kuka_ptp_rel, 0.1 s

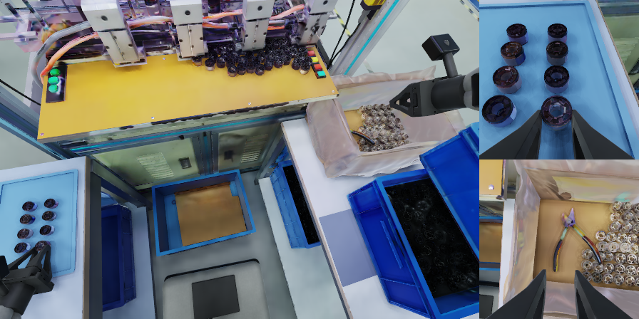R joints -27 65 -12 -84 49 57 -23, 514 -489 271, 49 5 -87, 10 -100 0, 24. L joints 42 25 27 -110 17 8 -22, 342 391 24, 86 1 -51, 0 -100 -1, 25. Camera 268 -40 652, 37 -14 -92, -16 -98 9

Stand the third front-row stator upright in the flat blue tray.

R: GRIP(25.4)
L: PTP_REL {A1 -0.27, A2 -0.07, A3 -0.20, A4 0.65, A5 -0.16, A6 -0.46, A7 -0.02}
L: GRIP(20.3)
